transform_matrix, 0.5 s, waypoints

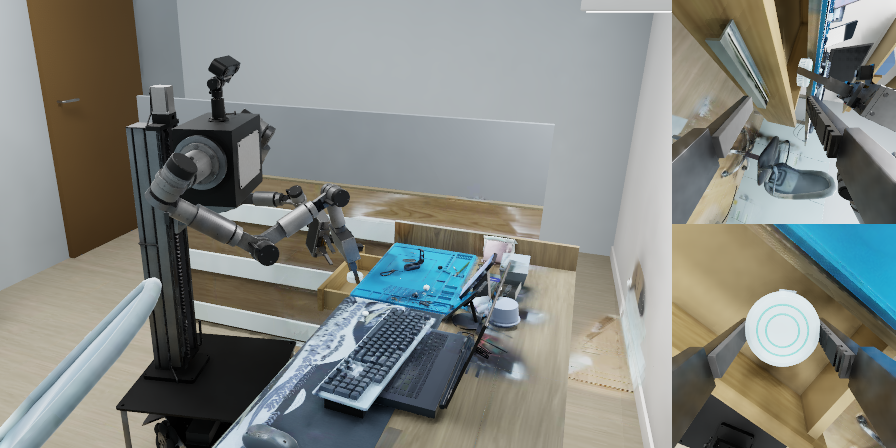R 507 8 -12, 25 13 -96, 42 -91 -1, 52. L 407 146 -6, 51 -80 -31, 23 -22 95, 45. Base. Camera 724 -1730 809, -15 93 -34, 99 16 0
right matrix: 0.874 0.416 0.251 0.507 0.397 -0.909 0.125 0.008 0.281 -0.010 -0.960 -0.012; gripper: 0.052
left matrix: 0.828 0.230 0.511 0.407 0.556 -0.223 -0.801 0.146 -0.070 0.947 -0.313 -0.006; gripper: 0.045
base: 0.000 0.000 0.000

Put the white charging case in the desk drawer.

right matrix: 0.874 0.417 0.251 0.507 0.398 -0.909 0.125 0.008 0.281 -0.009 -0.960 -0.035; gripper: 0.040
left matrix: 0.861 0.286 0.421 0.412 0.498 -0.309 -0.810 0.142 -0.102 0.907 -0.408 0.023; gripper: 0.046
